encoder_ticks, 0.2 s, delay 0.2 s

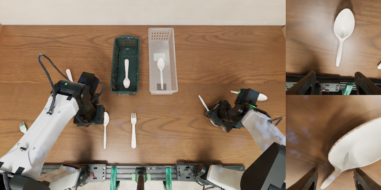R joints -25 96 45 -32 -19 113, 268 -326 14, 25 22 -94, -67 74 0, 46. L joints -14 92 66 -78 5 -17, 208 187 107, -25 -3 -97, 8 -100 1, 51. Camera 147 -6 750, 27 0 -96, 0 -100 0
1769,3138,2556,1682,1838,3330,46,1886,3089,2801,1159,2108,1859,51

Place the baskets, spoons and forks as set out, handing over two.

1763,3157,2543,1685,1841,3335,46,1994,3187,2904,1179,2065,1906,52
